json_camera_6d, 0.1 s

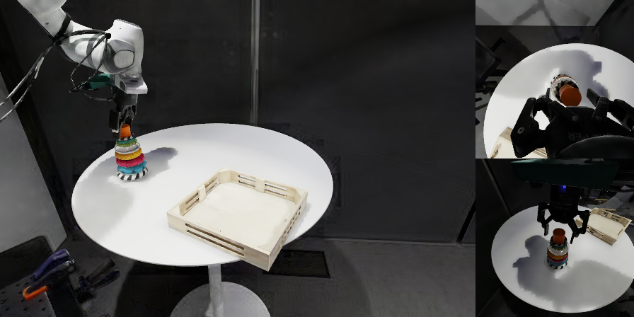R -387 -84 934, -25 85 47, 8 -47 88, 88. Camera 528, -1 -88 -48
{"arm": {"position": [-0.387, -0.084, 0.934], "rotation": [-0.965, -0.258, -0.048, 0.081, -0.468, 0.880], "gripper": 0.088}}

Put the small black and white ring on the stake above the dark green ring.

{"arm": {"position": [-0.378, -0.104, 0.922], "rotation": [-0.949, -0.305, -0.077, 0.079, -0.469, 0.880], "gripper": 0.088}}
